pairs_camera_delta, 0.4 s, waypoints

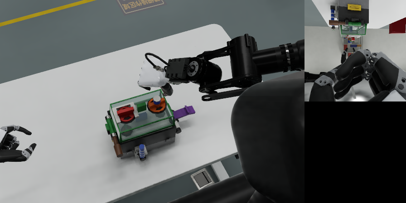R 14 -30 912, -3 64 77, -92 -33 23, 41, tips -68 110 188, -75 173 205, -73 119 151, -92 124 140, -112 129 130. L -320 100 807, 82 -27 50, -52 -70 48, 32, tips 49 112 185, 52 180 196, 53 126 143, 74 131 135, 94 134 126. Camera 968, 0 -56 -83

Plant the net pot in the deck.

R: position x=+50 y=-4 z=+1 rotation rx=-3.1 ry=+0.3 rz=+4.5 grip=+6 thumb thumb_x=+0 thumb_y=+1 thumb_z=+0 index index_x=+0 index_y=+0 index_z=+0 | L: position x=+0 y=+0 z=+0 grip=+4 thumb thumb_x=+0 thumb_y=+1 thumb_z=+0 index index_x=+0 index_y=+0 index_z=+0
